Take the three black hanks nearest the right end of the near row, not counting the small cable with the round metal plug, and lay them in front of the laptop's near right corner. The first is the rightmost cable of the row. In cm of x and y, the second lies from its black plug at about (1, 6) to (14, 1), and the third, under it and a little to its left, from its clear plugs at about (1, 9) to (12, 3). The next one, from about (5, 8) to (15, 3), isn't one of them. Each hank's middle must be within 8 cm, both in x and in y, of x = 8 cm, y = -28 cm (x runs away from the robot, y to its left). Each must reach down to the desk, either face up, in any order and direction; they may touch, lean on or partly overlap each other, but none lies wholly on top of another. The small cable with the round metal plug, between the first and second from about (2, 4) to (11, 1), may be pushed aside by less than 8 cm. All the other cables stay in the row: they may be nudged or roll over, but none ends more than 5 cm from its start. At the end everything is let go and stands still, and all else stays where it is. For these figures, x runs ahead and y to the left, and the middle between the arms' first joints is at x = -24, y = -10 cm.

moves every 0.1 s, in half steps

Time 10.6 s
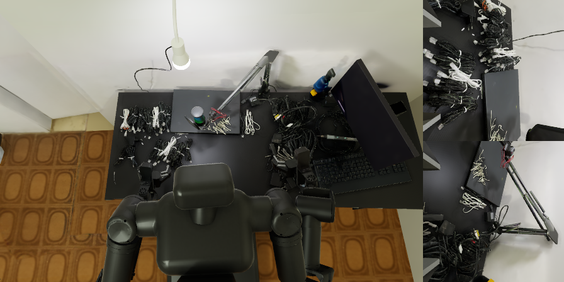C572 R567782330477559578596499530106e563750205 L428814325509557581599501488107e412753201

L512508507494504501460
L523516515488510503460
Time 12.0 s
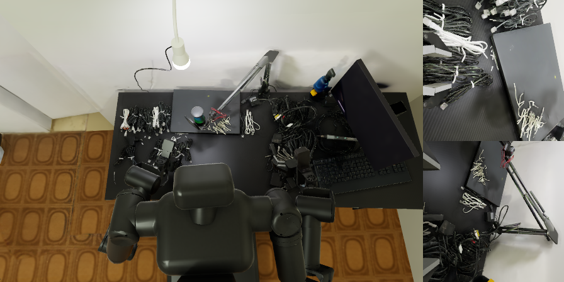C572 R567782330477559578596499530106e563750205 L447827337521582553593500463040e407775236

L505524511
L507530514
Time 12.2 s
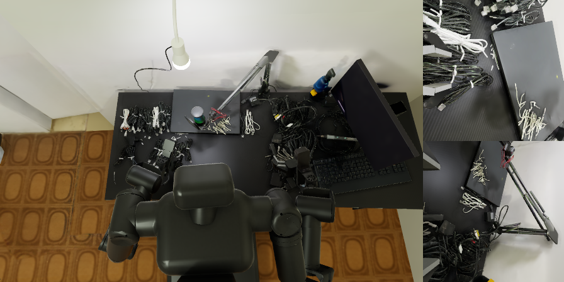C572 R567782330477559578596499530106e563750205 L447829338521582553593500463040e407776237

L508532516
L507530514
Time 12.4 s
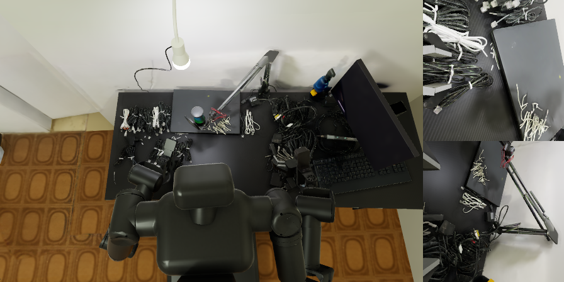C572 R567782330477559578596499530106e563750205 L448833340521582553593500463040e407776238

L504526513
L503514507500500500460
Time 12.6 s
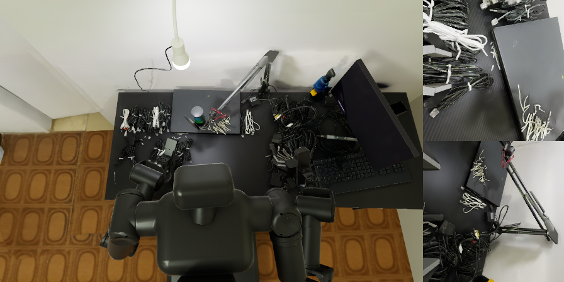C572 R567782330477559578596499530106e563750205 L448835341521582553593500463033e408777239

L502504504500500500460
L502500499500500500474
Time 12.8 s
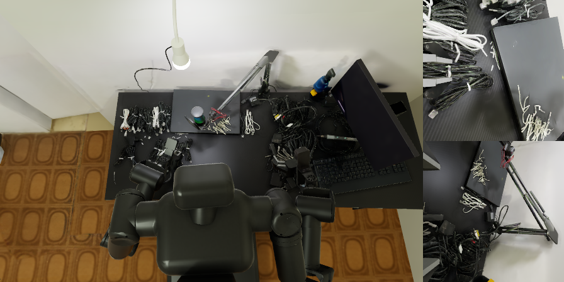C572 R567782330477559578596499530106e563750205 L448835341521582553593500463020e408777240

L502500499500500500481
L500488496500500500481
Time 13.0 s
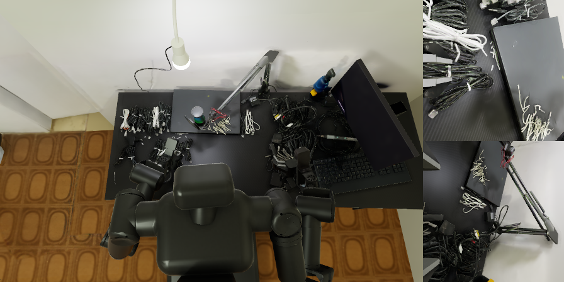C572 R567782330477559578596499530106e563750205 L448835341521582553593500463020e408777239

L497476490500500500481
L495466489
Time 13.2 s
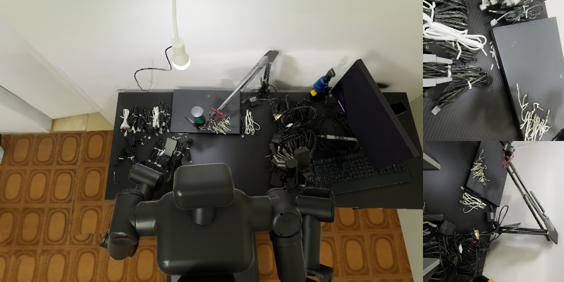C572 R567782330477559578596499530106e563750205 L448832340521582553593500462020e408776239

L493462490
L495474494e488496497
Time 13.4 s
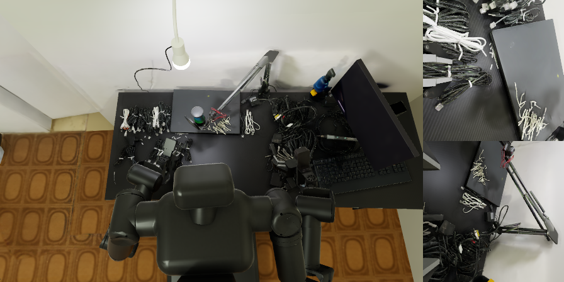C572 R567782330477559578596499530106e563750205 L448829339522582553593500462020e407776238

L497490499e489496501
L496500500
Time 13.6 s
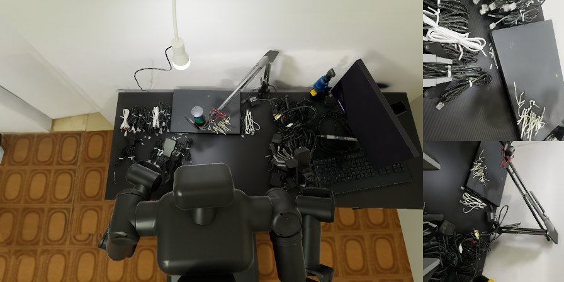C572 R567782330477559578596499530106e563750205 L448828338522582553593500462020e406776238

L496498502
hold
hold
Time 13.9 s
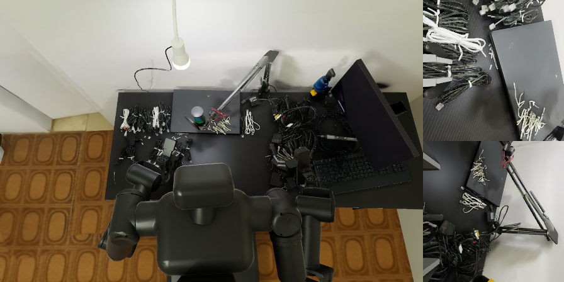C572 R567782330477559578596499530106e563750205 L448828339521582553593500463020e406776238

hold
hold
L518500500500502500490
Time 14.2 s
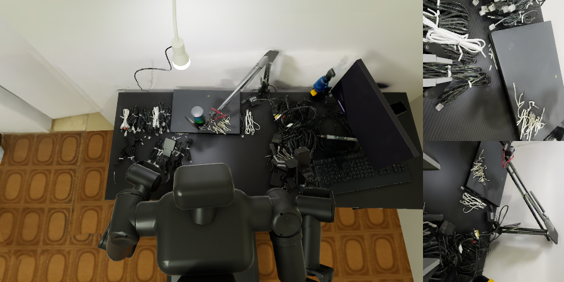C572 R567782330477559578596499530106e563750205 L448828339521582553593500463019e406776238

L538500500500504500490
L572498501500510500490
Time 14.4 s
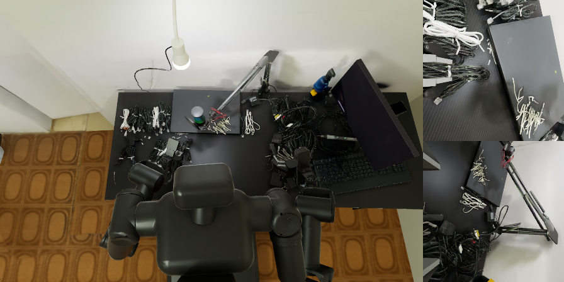C572 R567782330477559578596499530106e563750205 L453828338522582552592501461019e408777240

L593498499500514500490
L614496500502518499490
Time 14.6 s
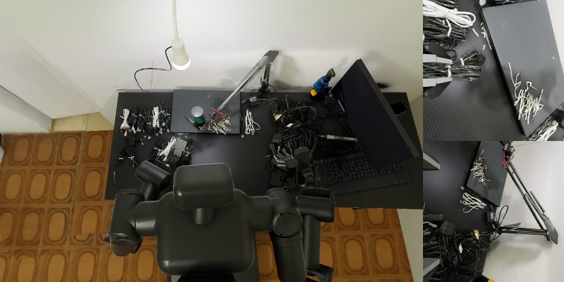C572 R567782330477559578596499530106e563750205 L462828338524582551590501456019e411779243

L623496500502520499490
L627498500499522498490
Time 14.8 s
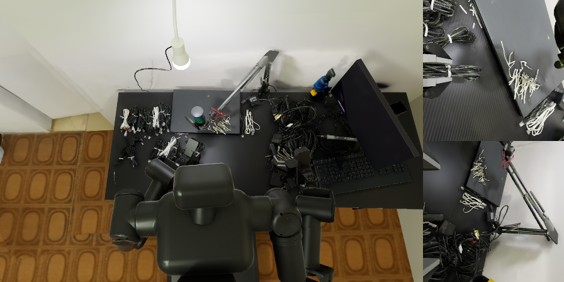C572 R567782330477559578596499530106e563750205 L475828338528582549586500450019e416780248

L627500500500520500490e543514561
L625500501502520499490e544510563
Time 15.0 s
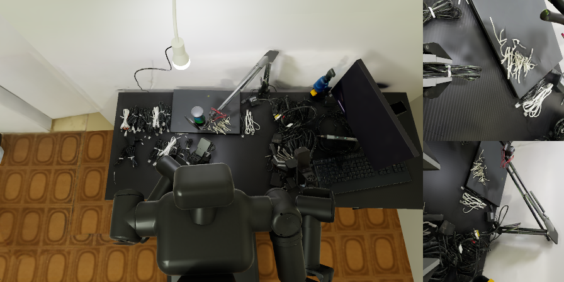C572 R567782330477559578596499530106e563750205 L487828338531582547583500444019e421782254

L627502500502522499490
L625504501500520500490
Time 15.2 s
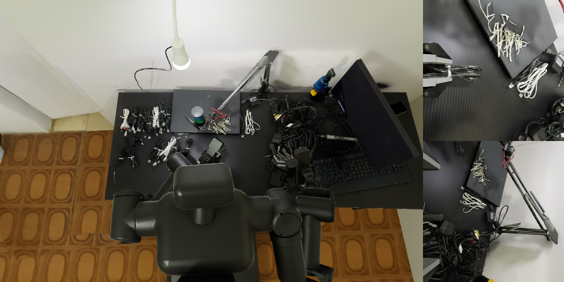C572 R567782330477559578596499530106e563750205 L500829338535582545579500438019e426782259

L626506499500520500490
L624506500502520499490
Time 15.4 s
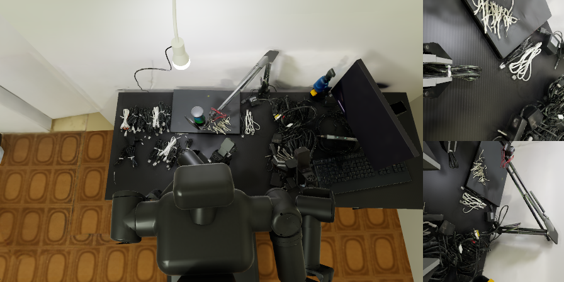C572 R567782330477559578596499530106e563750205 L512830337538582542574500433019e433782265

L623506500503520501490e552486575
L611510499501518502490e528478604
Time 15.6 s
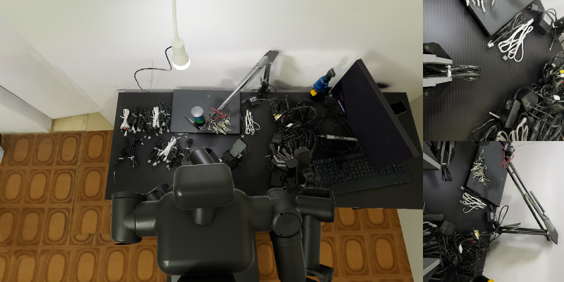C572 R567782330477559578596499530106e563750205 L525830336542582539570499428019e437781273

L597514504501518502490
L560532509504512503490
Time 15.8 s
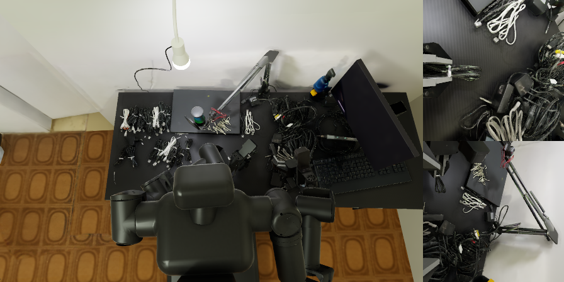C572 R567782330477559578596499530106e563750205 L534832336544582537566499425019e438778284

L532546511504506505490
L513548500
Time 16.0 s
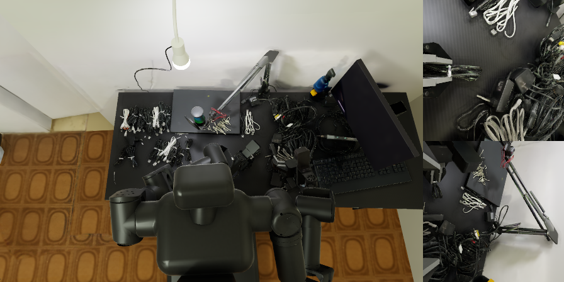C572 R567782330477559578596499530106e563750205 L537837337544582537565499424019e439775289

L499536507
L498518501501502502514
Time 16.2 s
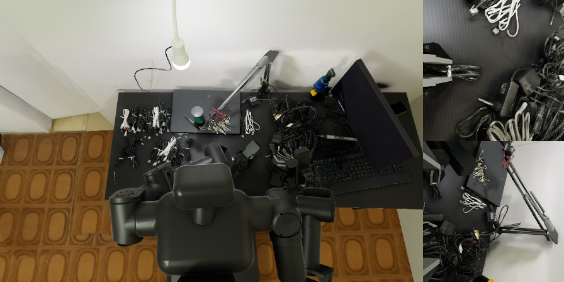C572 R567782330477559578596499530106e563750205 L537840337543582537565500424020e439775291

L500506500500502500512
L500502500500500500510
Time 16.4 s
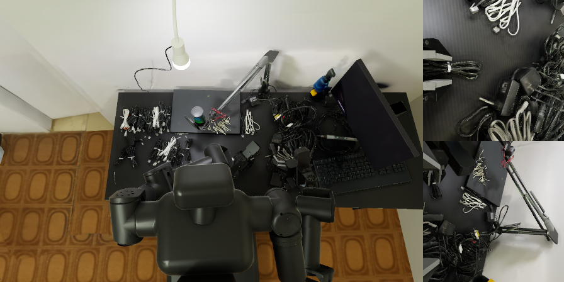C572 R567782330477559578596499530106e563750205 L538840337544582537565500424029e439775291

hold
hold
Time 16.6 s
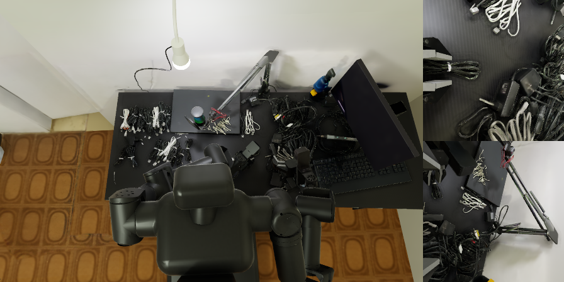C572 R567782330477559578596499530106e563750205 L537840337543582537565500424030e439775291

hold
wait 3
L499482498
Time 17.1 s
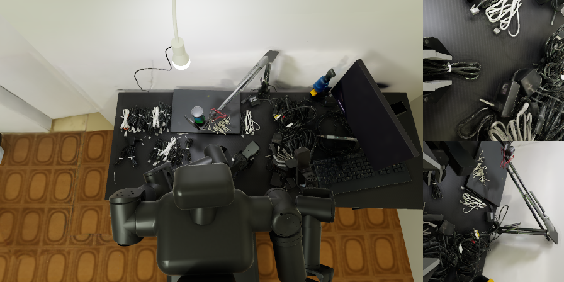C572 R567782330477559578596499530106e563750205 L537840337543582537565501424030e439775291

L496464497
L489440496501498497500
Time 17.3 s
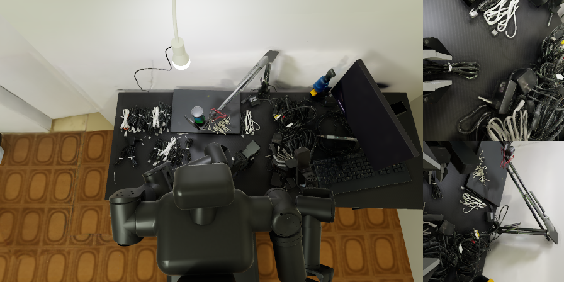C572 R567782330477559578596499530106e563750205 L536835337543582537565501424030e438775291

L478428495502494499500
L444450494501480497500
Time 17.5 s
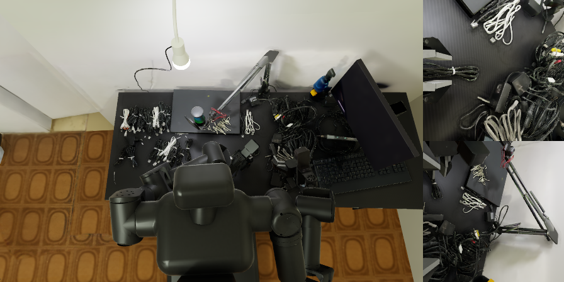C572 R567782330477559578596499530106e563750205 L533828336541582540568502427030e435776289

L415478495501468497500e433520455
L387504488499462498508e417520440
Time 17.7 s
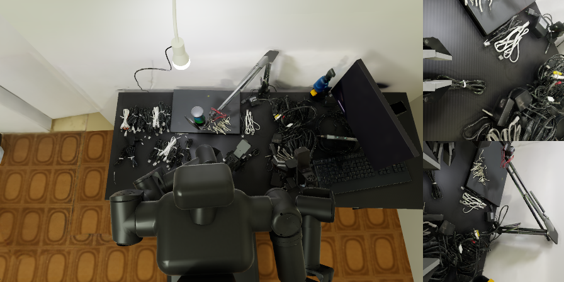C572 R567782330477559578596499530106e563750205 L523827336536581546577502436032e428778283

L386504489501460497508
L384508485501458497506
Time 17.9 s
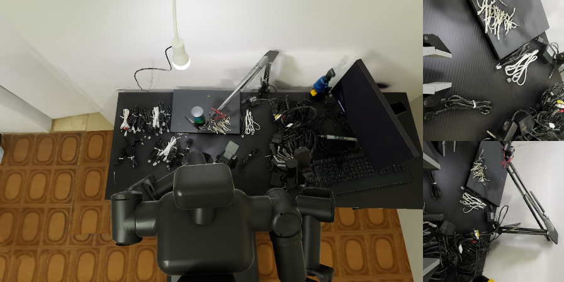C572 R567782330477559578596499530106e563750205 L511828335529581551586502449037e420780276

L386506484501460497500
L382506486502460499500
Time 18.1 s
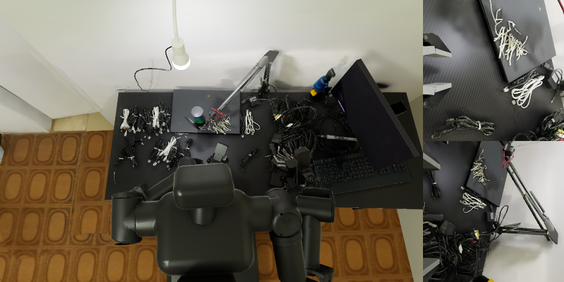C572 R567782330477559578596499530106e563750205 L499828334522580556592501462038e413780268

L380506487502460499500
L382508486502462499500
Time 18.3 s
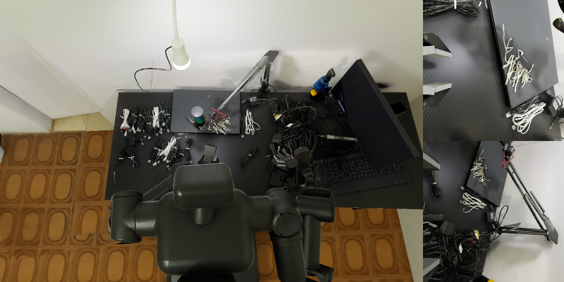C572 R567782330477559578596499530106e563750205 L487829333514579559597501476038e407779260

L382510486502462499500
L391510486500468500500
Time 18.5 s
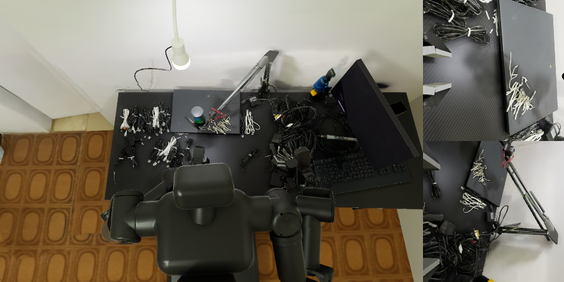C572 R567782330477559578596499530106e563750205 L475830332506579561599501489038e401777254

L401510488500474500500
L427506491500480500500e477484453
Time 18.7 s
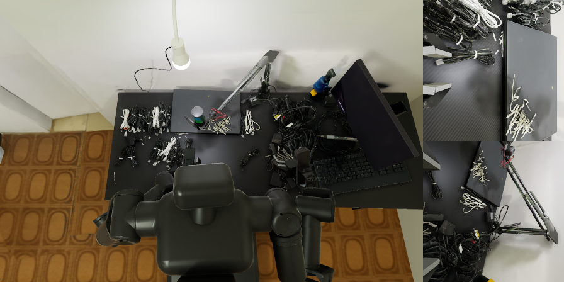C572 R567782330477559578596499530106e563750205 L466831331501579562600501497038e397774249

L449504491500486500500e488488461
L476500496499492498500
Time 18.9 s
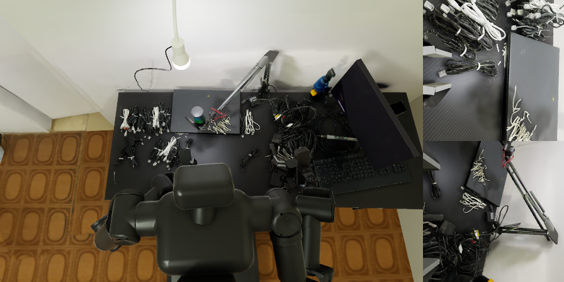C572 R567782330477559578596499530106e563750205 L462831331498579561600501502038e397774246

L491498500
hold
